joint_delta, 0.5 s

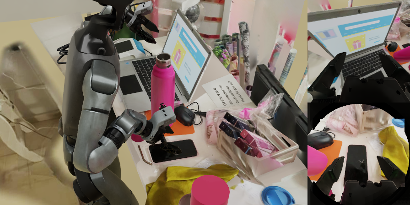R joints 5 -40 31 -50 51 34 -53, 197 -127 53, 78 2 -63, 4 -100 3, 82. L joints -5 47 54 -42 2 86 -83, 218 287 175, 76 -29 -58, -31 -95 7, 82. Camera -25 -949 917, 15 75 -64, 98 -19 0

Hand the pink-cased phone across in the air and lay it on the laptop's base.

R499502550490519480436500
